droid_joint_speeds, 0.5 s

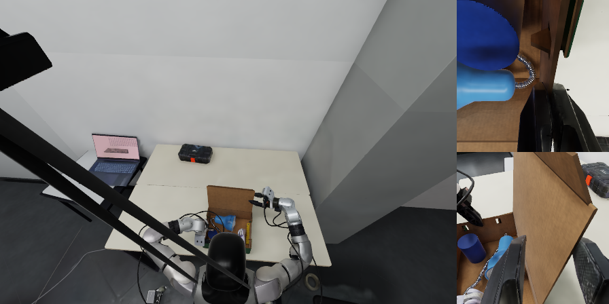R joints -59 -65 24 13 56 27 62, 360 -112 246, 31 91 -27, 94 -33 -3, 36. L joints -89 75 -86 -27 34 -22 -59, 269 125 91, 35 -3 -94, 7 100 0, 2. Camera -79 -15 1034, 69 4 -72, 5 -100 0

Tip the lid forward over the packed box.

[0.40, -0.08, -0.15, -0.26, -0.16, -0.69, 0.14, 0.57, 0.00, 0.00, 0.00, 0.00, 0.00, 0.00, 0.00, 1.00]
